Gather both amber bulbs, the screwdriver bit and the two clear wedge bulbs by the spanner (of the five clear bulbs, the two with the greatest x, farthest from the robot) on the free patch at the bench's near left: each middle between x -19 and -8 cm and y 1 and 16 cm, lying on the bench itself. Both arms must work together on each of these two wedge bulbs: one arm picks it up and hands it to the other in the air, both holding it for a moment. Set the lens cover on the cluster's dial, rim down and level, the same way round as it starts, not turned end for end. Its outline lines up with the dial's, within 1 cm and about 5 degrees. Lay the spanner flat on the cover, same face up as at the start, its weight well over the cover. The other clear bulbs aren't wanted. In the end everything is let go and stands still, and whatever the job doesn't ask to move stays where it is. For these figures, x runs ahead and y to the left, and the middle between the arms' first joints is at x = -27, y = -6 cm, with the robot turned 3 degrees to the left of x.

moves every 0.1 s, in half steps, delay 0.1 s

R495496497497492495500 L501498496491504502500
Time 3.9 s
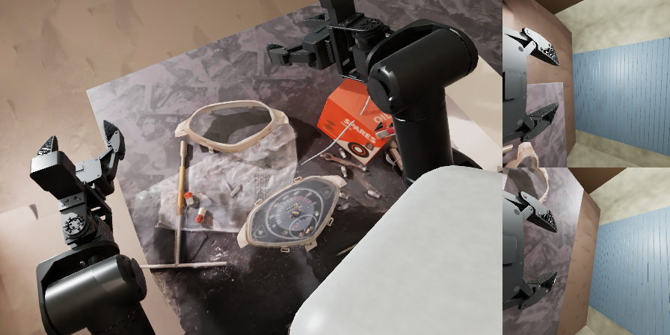C572 R519663382450558564579500561093e587651282 L419664330467528590594501534092e476657197

R491492494493486493500 L501494494481508504500
R486478477491468484500 L511478486465520509500
R483472454491454476500 L521472476453530513500e368456526
R504466427493454472480 L536464464452536515479e356438526
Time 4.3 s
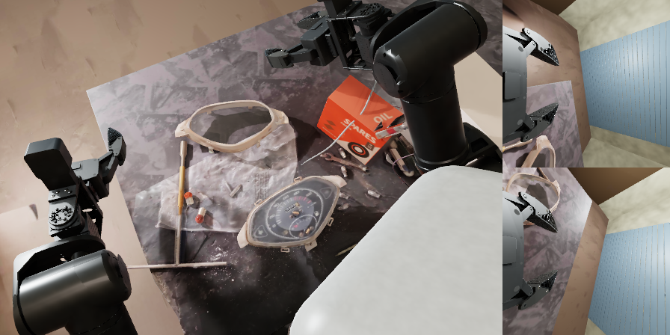C572 R516661378445565552568499573093e593645291 L422665326476546585597509523092e465654199

R521470388490450469480e642362606 L550470455454542517479
R550474353482456468467e633360588 L573486450459544512465
R573480331476462467475e623362568 L587500444460542508475
R594488315468478465469e620360551 L595522442460536504468
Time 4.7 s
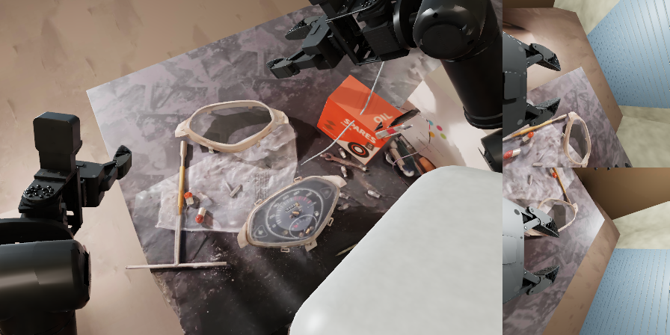C572 R515658364443574537550495586067e609631305 L435662317495570571598518489064e440640204

R612490308462492464478e624352535 L601538426454532503478e394366528
R633498304455510458480e625348519 L614556411443528499479e417376557
R652504304450526453488e620356504 L622572402435522497488e449396583
R667512311447546449493e611370488 L617584395427510500493e470404608
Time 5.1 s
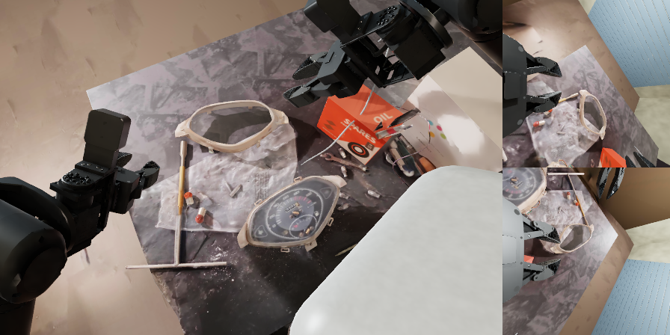C572 R522655342450583524544500590039e623615310 L453668310507583556594513469035e428626209

R673520321448560445500e601390473 L612592392418500502500e489408626
R657522350460562447500e580416469 L586588397418490510500e504410631
R623518384475552454500e552444474 L562584404421484519500e519416630
R562510435491526476500 L523566427438484522500e520430602
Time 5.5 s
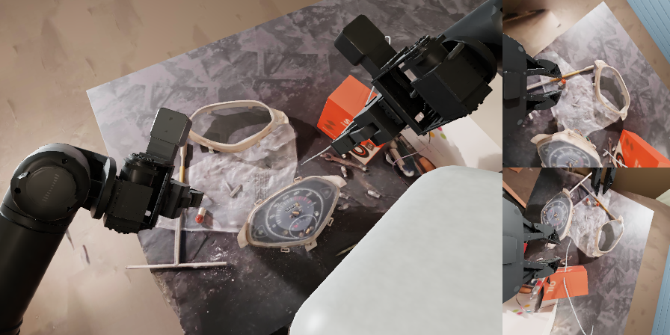C572 R547657315482598512573505568034e637598307 L473680297511597523594498466030e426614224

R525502468498514489500 L499544455461488521500e517448569
R511500486499506496500 L491518484485496511500
R504502493 L496504497
hold
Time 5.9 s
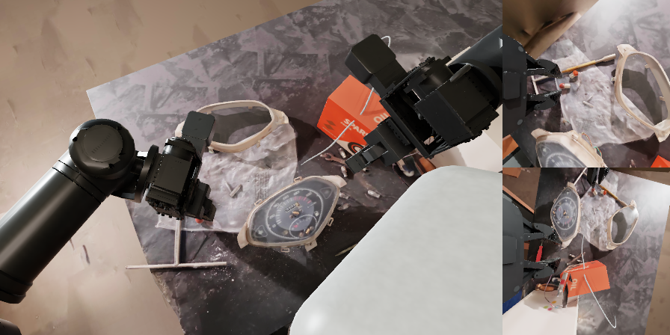C572 R552657309491599511580501560034e640596306 L475687289500600500596500472030e428606237

hold
hold
L506510501
L510518502
L512520500
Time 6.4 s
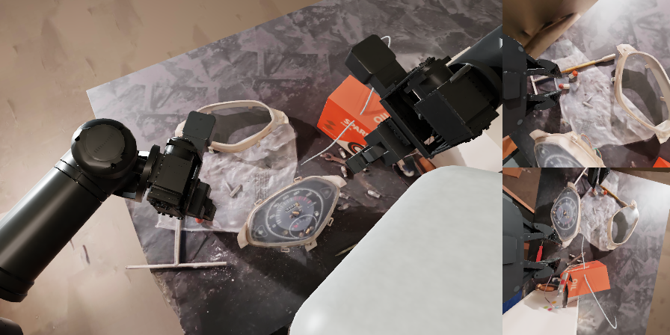C572 R552658308491599511580501560034e640596306 L475689289500600500596500472030e429606237

L508518502e502494509
L504516501e501492506
L496514501
L500514500
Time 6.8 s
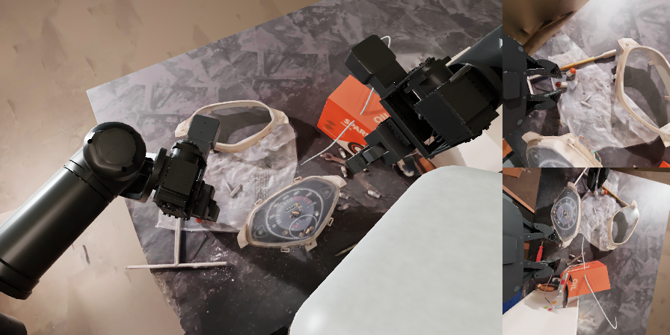C572 R553658308491599511580501560034e640596306 L476692290500600500596500472030e429606238

L502510498
L502508498
L502508500
L502506500500500500480
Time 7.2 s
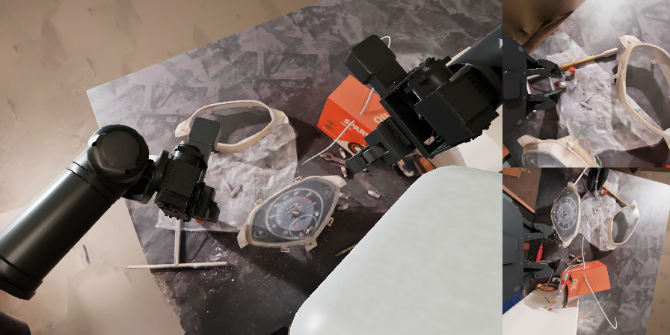C572 R553658308491599511580501560034e640596306 L476694289500600500596500472030e430607238

L500502500500500500480
L500500500500500500485
L500500500500500500494
L500500500500500500494
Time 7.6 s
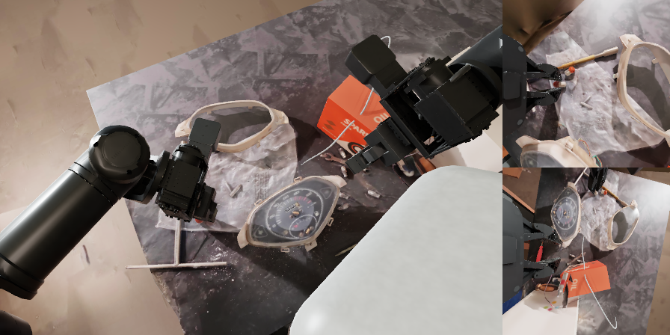C572 R553658308491599511580501560034e640596306 L476695289500600500596500472017e430607238

L500500500500500500494
L500500500500500500504
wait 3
L502486492498502498490
L503472484499504496490
L501450455500506492490
L503438425500508490490
L499452402502510492490
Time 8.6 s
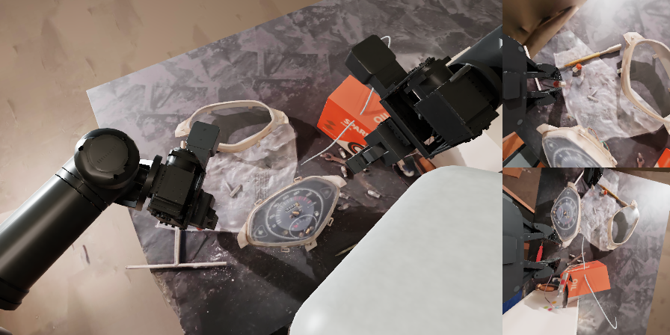C572 R553658308491599511580501560034e640596306 L478686280506600498595494468017e425604231

L498470387502510492490
L500494378501508496490
L500510380500506500490
L505528393499506504490
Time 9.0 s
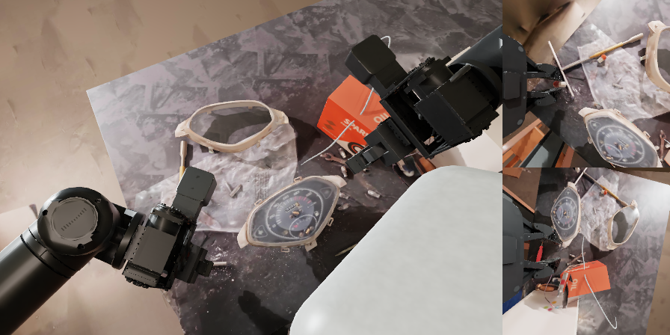C572 R553658308491599511580501560034e640596306 L478683260508600499592492462017e418603216

L504538411500504508490
L509542435500502508490
L509542453498500508490
L508532471e500506498
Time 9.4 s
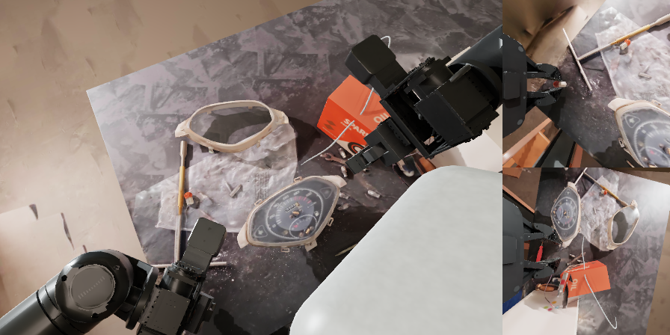C572 R553658308491599511580501560034e640596306 L478690245502600500592498460017e417605205

L506522481500500502490e499498504
L501508494502502502514
L503502496500500502514
L502500500500500500511
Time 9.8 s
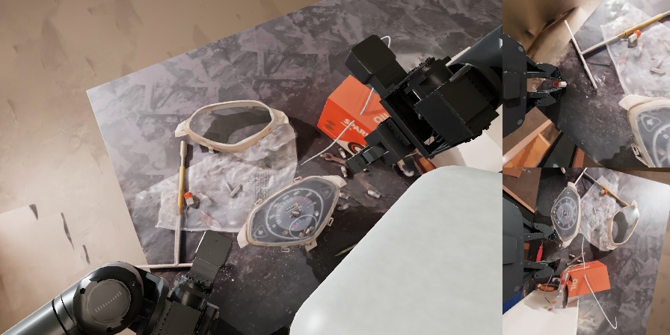C572 R553658308491599511580501560034e640596306 L479694242500600500592500460022e417606205

hold
hold
hold
hold
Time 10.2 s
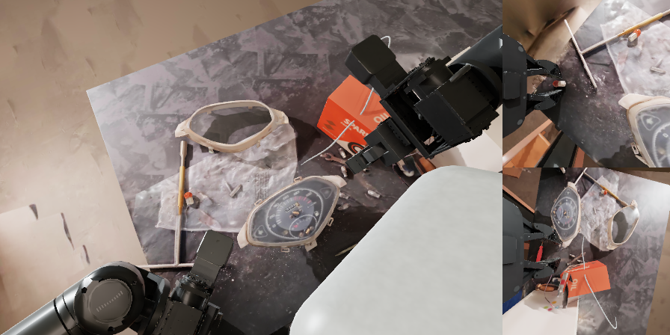C572 R553658308491599511580501560034e640596306 L479694242500600500592500460029e417606205

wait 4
L501490504505504497500
L503480507512508492500
L502470519518514489500
L503466525521520488500
L497464555526532491500
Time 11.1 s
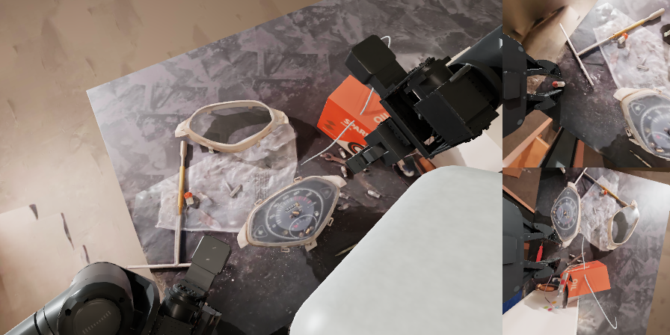C572 R553658308491599511580501560034e640596306 L480690245507599509588498452029e416603201

L492462580530542494500
L485468603526546501506
L479474614522548511506
L482484619513550517507
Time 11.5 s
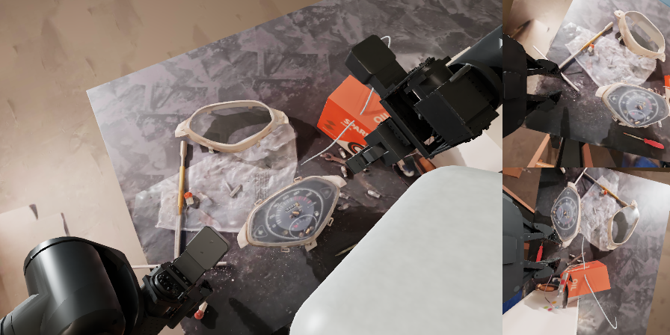C572 R553658308491599511580501560034e640596306 L477684261514596523569507428032e415599202

L483492617505550524500
L486502611494548531500
L482512600486546538500
L483516584482540539500
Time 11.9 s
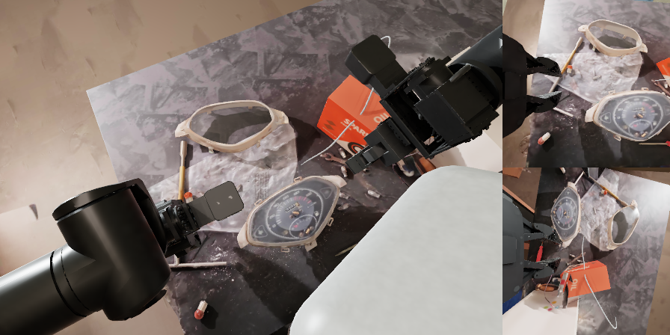C572 R553658308491599511580501560034e640596306 L473683286504598521537518409037e420594224

L483518564480532539500
L489516543486520528500
L494512527490512518500
L498508510494504509500e530478533
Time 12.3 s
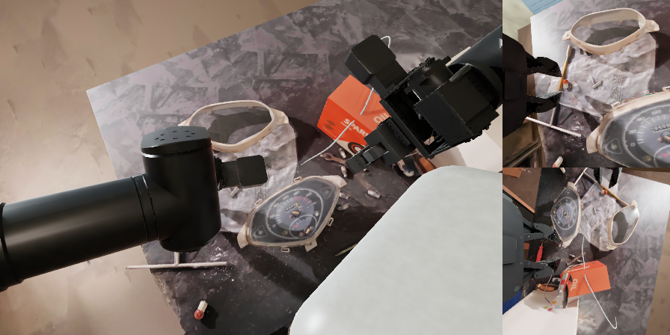C572 R553658308491599511580501560034e640596306 L470686297485598510516513402037e432583247

L501502504e515486515
hold
hold
hold
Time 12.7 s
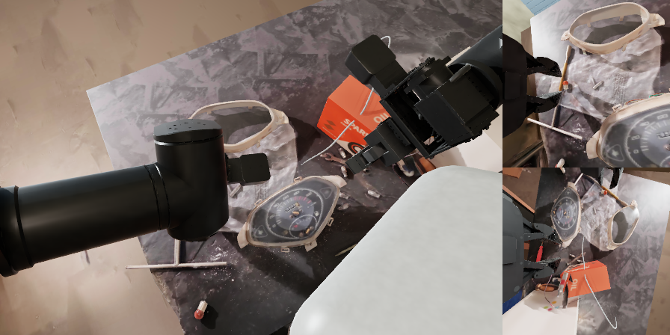C572 R553658308491599511580501560034e640596306 L470687298482598509514512402037e435581251

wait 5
L500512502
L500520502500498500500
L500524500
L500514498
L498510500500498500500
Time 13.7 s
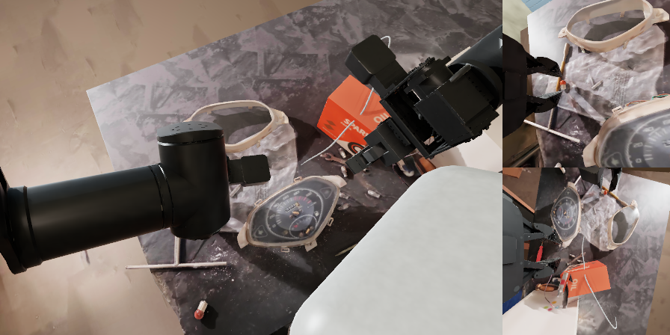C572 R553658308491599511580501560034e640596306 L470690298482598509515512402037e436582251

L498512500e509496508
L498516500e510496510
L497512504500498502500
L498512502
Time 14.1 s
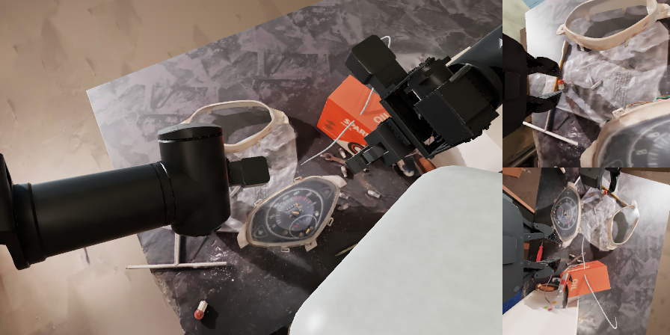C572 R553658308491599511580501560034e640596306 L470692299482598509516512402037e437582252

L500510500
L500506500500500500484
L500502498500500500484
L500502500500500500488
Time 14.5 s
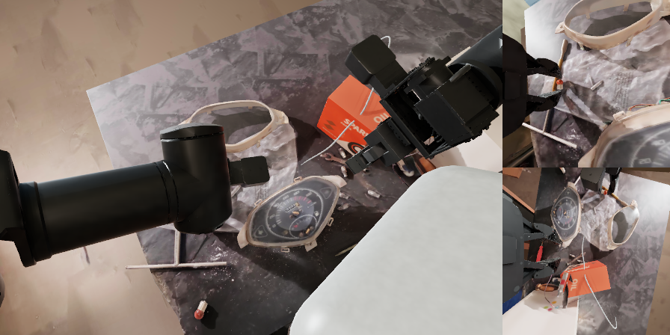C572 R553658308491599511580501560034e640596306 L470694299482598509517512402032e437584253

L500502498500500500492
L500500498500500500492
L500500498500500500492
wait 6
L500488498503496496470
L503474496507494493490
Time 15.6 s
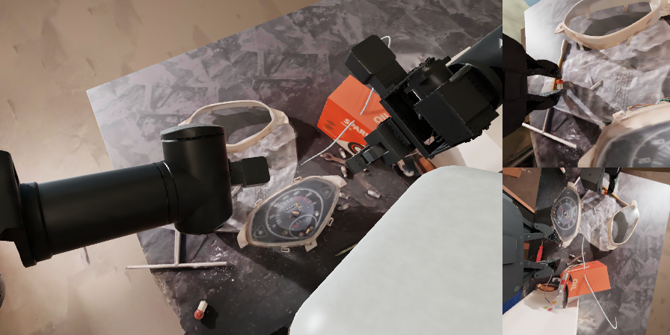C572 R553658308491599511580501560034e640596306 L470694299482598509517512402030e436584252

L512450482517488485490
L520434461522484480490
L529438426520486480490e438526414
L538448402518488479490e448538414
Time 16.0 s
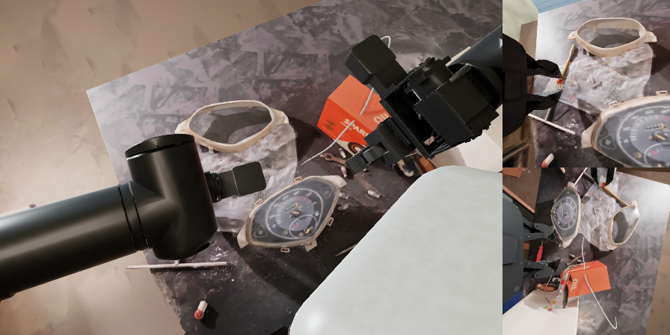C572 R553658308491599511580501560034e640596306 L472684292490598519528521406030e428587241

L539472387509492487490
L538490383500492492490
L542512384490492498490
L535528385485490503490e512472531
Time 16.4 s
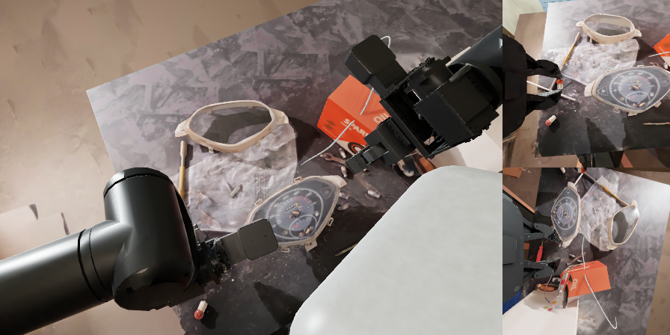C572 R553658308491599511580501560034e640596306 L480679268497597523536522409030e422594232

L528546404479490512490e531470561
L521552418478492518490
L519552449482492517490
L515548464485490515490
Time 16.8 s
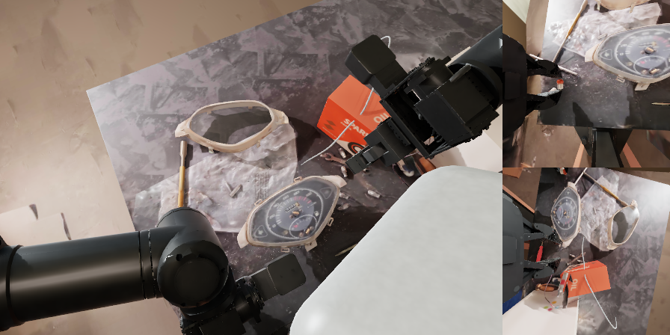C572 R553658308491599511580501560034e640596306 L487689249487599508542513410030e429592243

L510534482491492513490
L506522491494496509490e534498535
L502510498497498504514e518490522
L499504504500500502513
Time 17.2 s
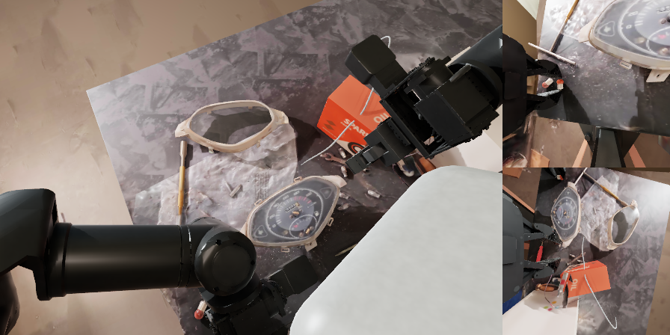C572 R553658308491599511580501560034e640596306 L489693246481598503545511411030e435594250

L499502504502500502511
L500500502502500500505
hold
hold
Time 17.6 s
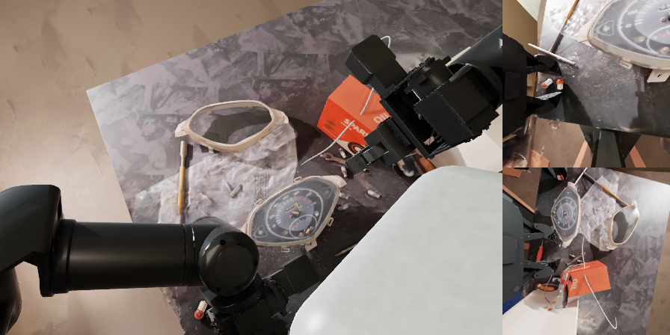C572 R553658308491599511580501560034e640596306 L489694247481598503545512411041e436593251

hold
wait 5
L500486502496498497500
L499470504495496495500
L493446533495492493500
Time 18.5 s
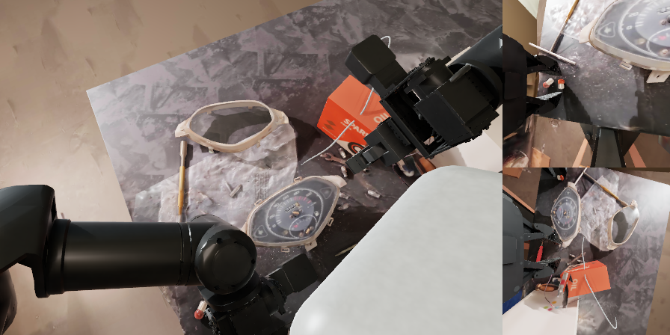C572 R553658308491599511580501560034e640596306 L489692247482598501546510412042e435591250

L487430553493488493500
L479432604501484496489
L476444632505482497489
L484468648509482498482
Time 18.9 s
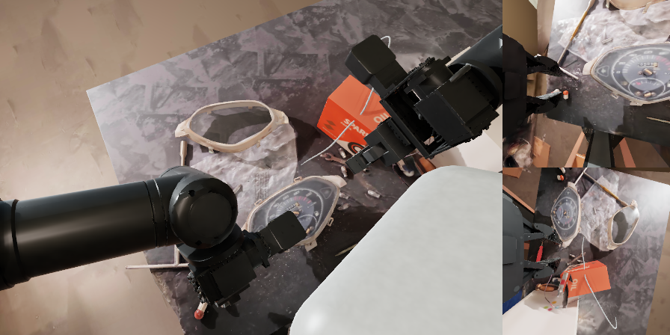C572 R553658308491599511580501560034e640596306 L485678263487599496555504416034e434582250

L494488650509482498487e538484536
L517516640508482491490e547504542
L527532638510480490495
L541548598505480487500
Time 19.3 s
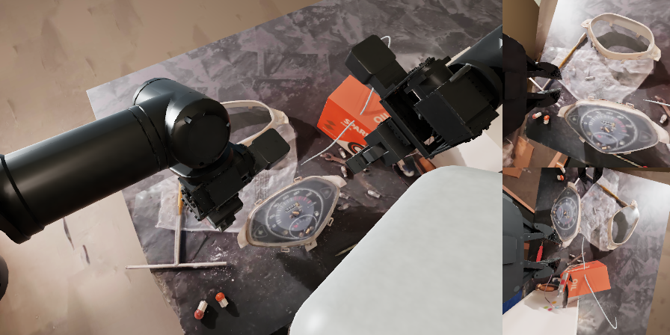C572 R553658308491599511580501560034e640596306 L486679289491600501564506424021e440581255

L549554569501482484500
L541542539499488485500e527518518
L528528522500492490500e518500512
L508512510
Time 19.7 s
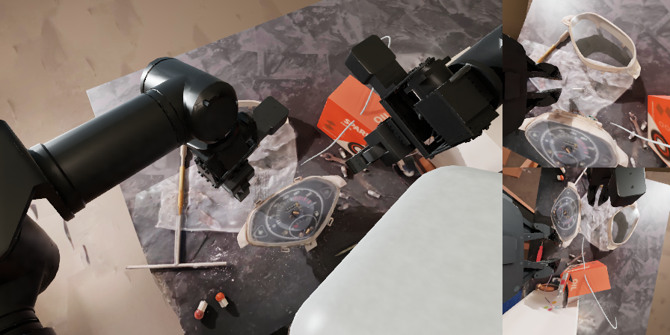C572 R553658308491599511580501560034e640596306 L494688302501600501573500431020e446588259

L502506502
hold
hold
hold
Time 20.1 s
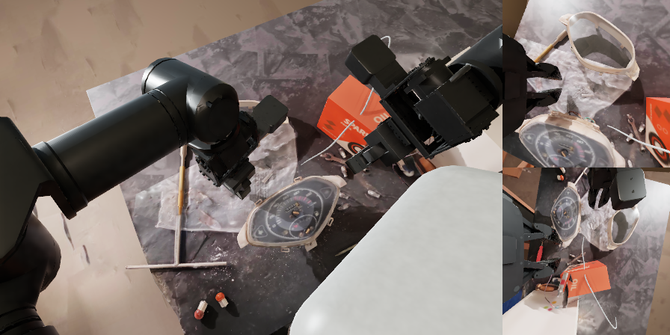C572 R553658308491599511580501560034e640596306 L494689303502600502573500432020e446587260

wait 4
L507490506501502496500
L516480511502504490500
L536478522503506484500
L547484528504506482500
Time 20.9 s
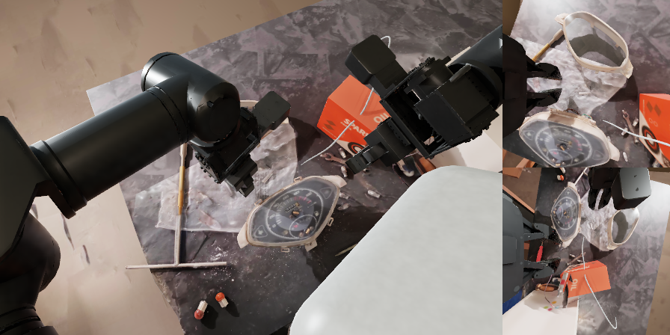C572 R553658308491599511580501560034e640596306 L497687305506600502572497430020e446587260

L550488526503504484500
L530494514502502490500
L524502511502500492500
L527506509500500492500e505500503
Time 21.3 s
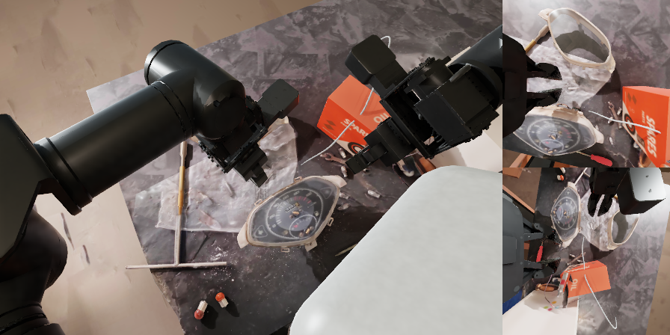C572 R553658308491599511580501560034e640596306 L505685309516599504569492428020e448587261

L527506509500500492500e507500504
L517506507501502494500
L513506507
L512506502501500496500
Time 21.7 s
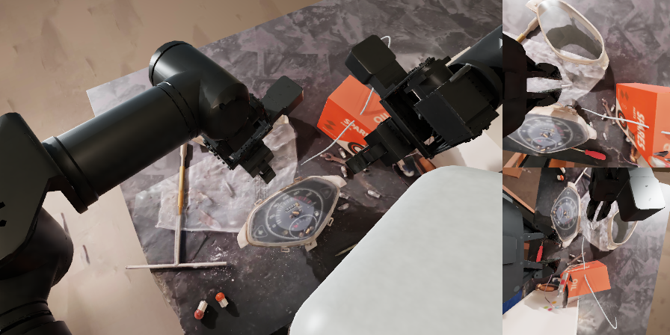C572 R553658308491599511580501560034e640596306 L510686311521598504568488428020e449588261

L514506503499500494500
L512508500
L510508502501500496500
L508506500
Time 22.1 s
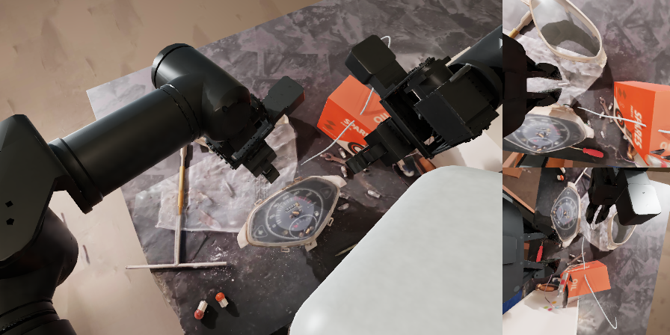C572 R553658308491599511580501560034e640596306 L512688312524597504568486428020e449589261

hold
hold
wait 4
L500506500
L502512500
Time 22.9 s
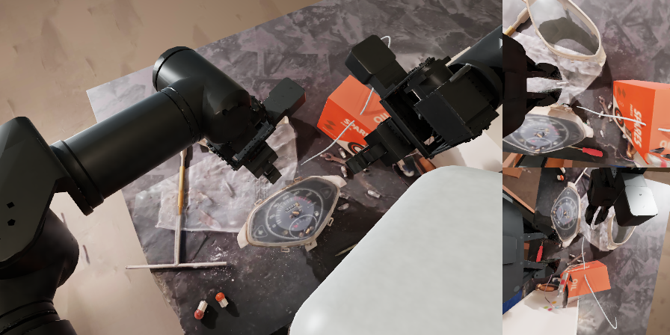C572 R553658308491599511580501560034e640596306 L513689311525597504567486428020e449590261

L502512498
L502512500
L504514501
L502514500
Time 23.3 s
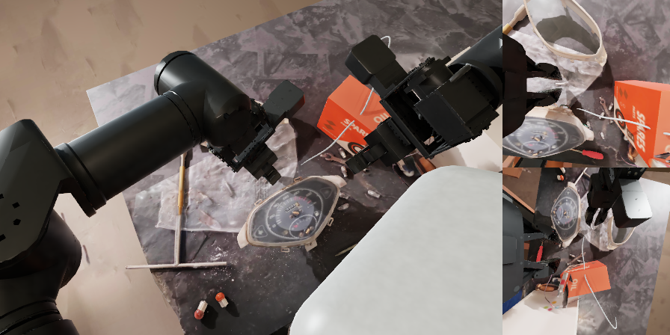C572 R553658308491599511580501560034e640596306 L513691311525597504568486428020e449592261

L502514498
L504514501e504520499
L504512501e504522499
L506508499
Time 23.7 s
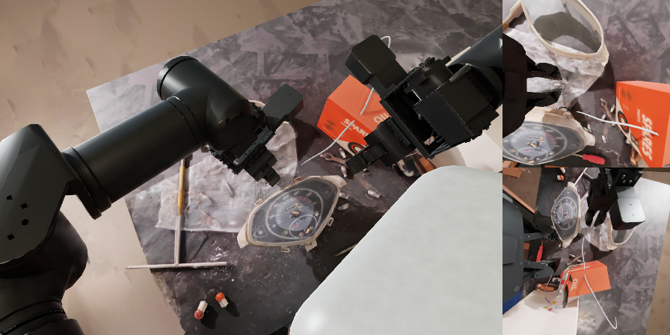C572 R553658308491599511580501560034e640596306 L513694312525597504568486428020e450594261

L504508501
L502508500
L500500500
hold
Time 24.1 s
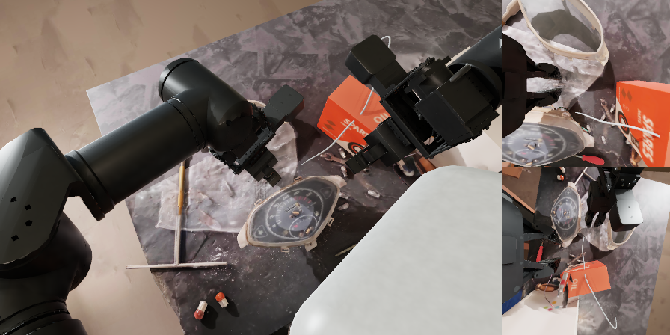C572 R553658308491599511580501560034e640596306 L513695312525597504568485428020e450596261

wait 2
L500500500500500500480
L500500500500500500480
L500500500500500500487
L500500500500500500493
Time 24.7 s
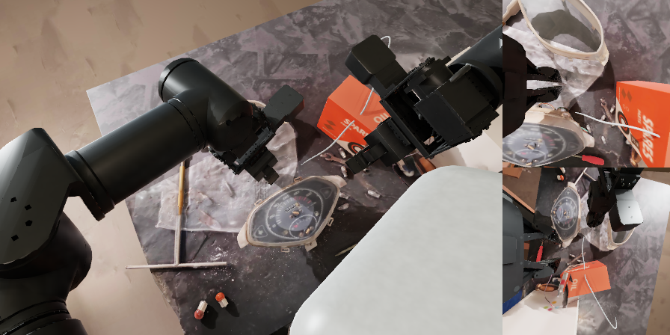C572 R553658308491599511580501560034e641595305 L513695312525597504568486428007e449595261

L500500500500500500493
L500500500500500500493
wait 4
R500512498501510506500 L491484494500500498493
R499524496502520513500 L482468490499500496493
R505556505503542515492 L460432476499502494493
R507584514503562517492 L449404461500502490493
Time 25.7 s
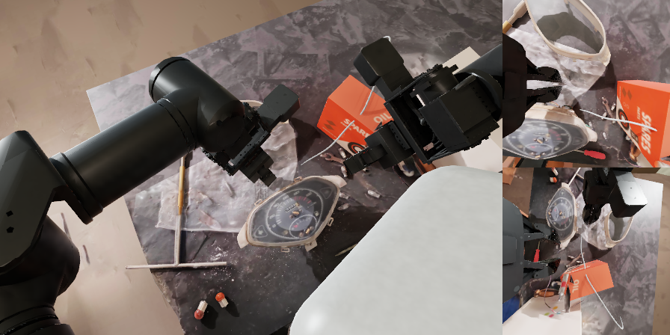C572 R552661310485598514587506549033e643594302 L511690309527596503567483427007e446593258

R516600509496562501489 L447394438502504490493
R517602507491556486492 L453396419502508492493
R505584503491540486495 L466418395501510494493
R503566496488524487500 L474436385503512496493
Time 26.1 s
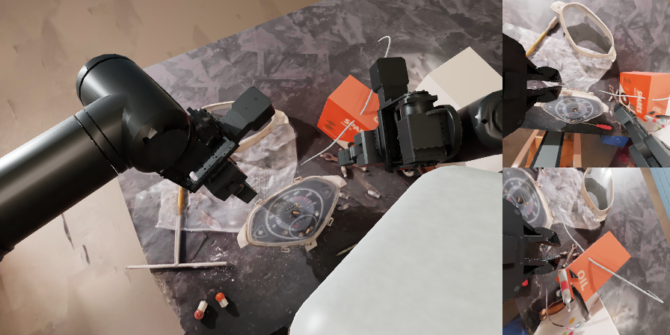C572 R554679314493598519600505508023e644601300 L502671294534594501563479425007e430584245

R503546496490514488500 L485478371500514500493
R500534498492510490500 L492508370502514502493
R498518498495504495500e485502513 L499552375499516506493
R500508498e496488511 L504580389500518508493
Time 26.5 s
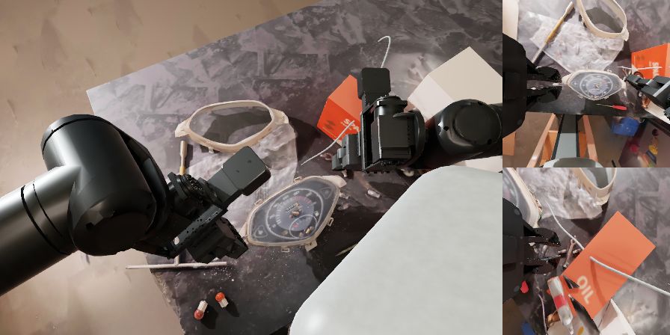C572 R554688314502599513600498498022e638609302 L498668269533595499555480419007e421583230

L507590416499516506493
L507590436499514506493
L506578460501510504493
L509564467500508502493
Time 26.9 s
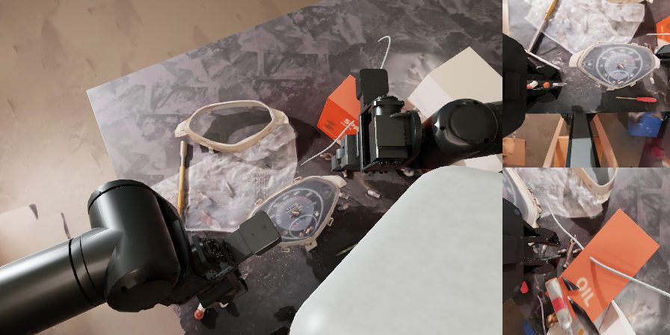C572 R554689314503599513600497498022e637608304 L498686255527596498547485413007e420592227

L506542481498506502493
Re498484508 L507526487
Re498484508 L502512498500502500514
L502504500500500500513
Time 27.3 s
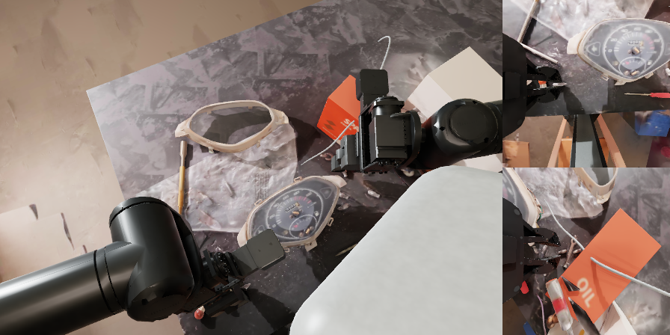C572 R554689314503599513600497498022e637607304 L499694252526597496544485412008e421597227

L502500500502500500511
hold
hold
hold
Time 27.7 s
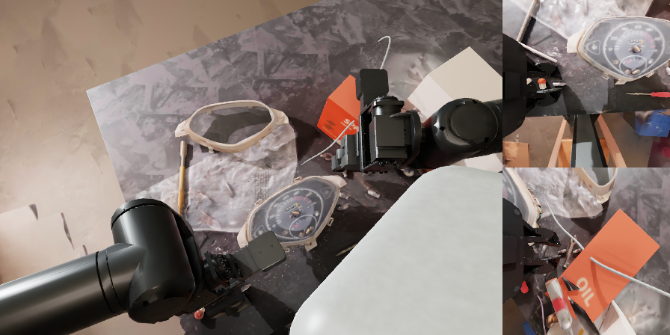C572 R554689314503599513600497498022e637606305 L499694252525597497544486411019e421598227

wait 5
R500506500
R500512502
R502514502
R500514500500498500500
